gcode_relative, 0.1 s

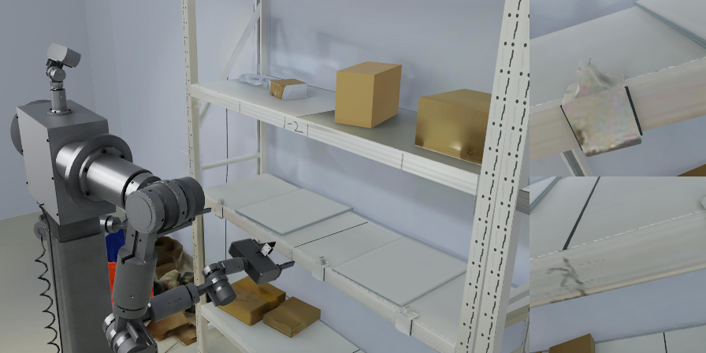R 576 -339 37, 98 11 -16, 5 -94 -32, 96. L 576 193 45, 100 -1 -7, -3 -95 -30, 96. Base. Camera -502 -1736 961, 55 76 -34, 81 -59 0

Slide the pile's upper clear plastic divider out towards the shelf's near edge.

T1 G91 G1 X1.2 Y5.3 Z-0.9 A1.4 B0.2 C0.2 S96.0
T2 G91 G1 X1.7 Y-2.5 Z-0.5 A1.4 B0.1 C-0.2 S95.8
